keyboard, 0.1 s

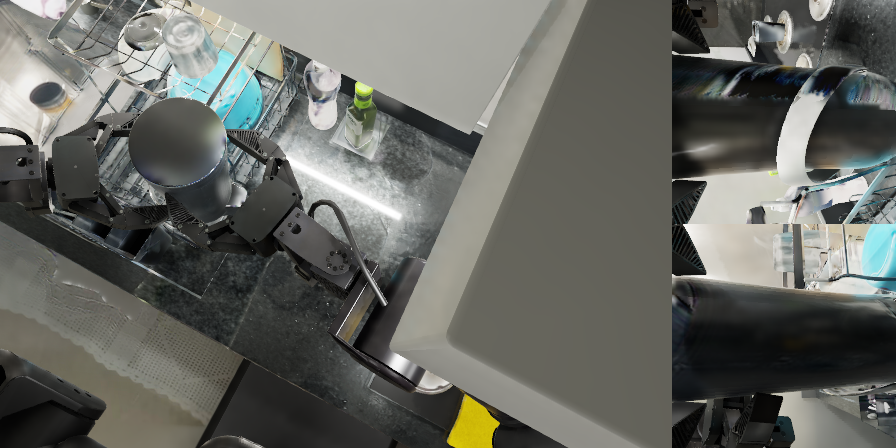R -183 596 239, -78 16 61, -62 -2 -78, 103. L -209 657 251, 87 44 21, -18 -11 98, 103. Camera 1012, 0 97 25, 100 0 0

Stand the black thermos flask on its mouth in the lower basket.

R> a11 w5 e1 j1 x40 L> a12 w6 i1 e1 j1 x41
